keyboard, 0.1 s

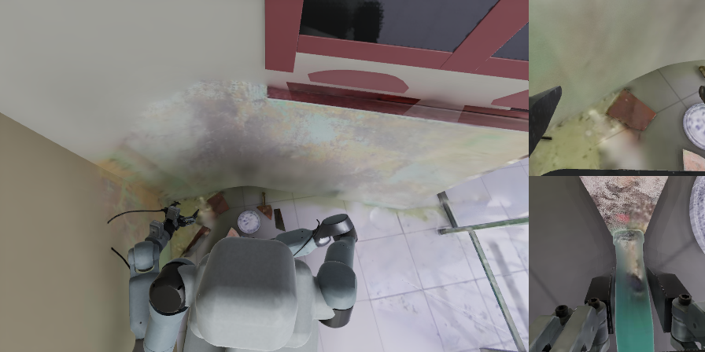R -88 1404 95, -30 94 15, 45 0 89, 27. L -333 1075 245, 27 61 74, 94 -2 -33, 101. Camera 1433, 1 94 34, 100 -1 0

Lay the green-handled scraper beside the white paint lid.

R> f2 s2 x27
